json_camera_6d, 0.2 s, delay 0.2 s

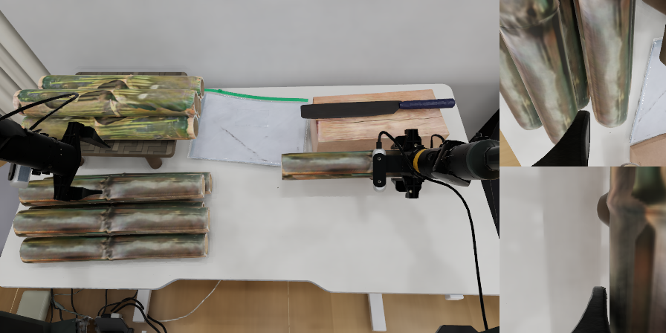R 338 -6 810, -1 -1 100, -1 -100 -1, 67. L -305 5 706, 36 21 91, 9 -98 19, 85. Camera 855, -6 -48 -88
{"right": {"position": [0.338, -0.006, 0.810], "rotation": [-1.000, 0.014, -0.009, -0.014, -1.000, -0.006], "gripper": 0.067}, "left": {"position": [-0.305, 0.005, 0.706], "rotation": [-0.929, -0.019, 0.369, 0.094, -0.978, 0.186], "gripper": 0.085}}

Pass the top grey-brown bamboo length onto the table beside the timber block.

{"right": {"position": [0.364, 0.013, 0.873], "rotation": [-0.995, 0.030, -0.091, -0.030, -1.000, 0.006], "gripper": 0.045}, "left": {"position": [-0.378, 0.102, 0.760], "rotation": [-0.938, 0.066, 0.341, 0.016, -0.973, 0.232], "gripper": 0.078}}
